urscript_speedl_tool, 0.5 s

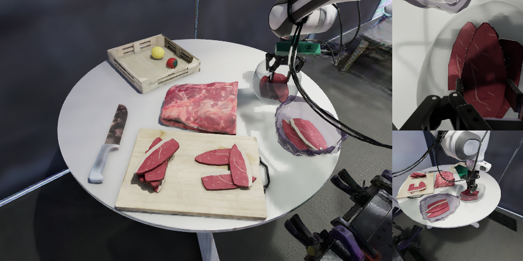R 336 542 826, 3 100 -1, -99 3 11, 56. Camera 606, 2 71 70, 100 -3 0

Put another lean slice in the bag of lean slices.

speedl(in_tool([0.000, 0.000, 0.000, 0.01, 0.01, 0.00]), a=5)
rq_move(178)
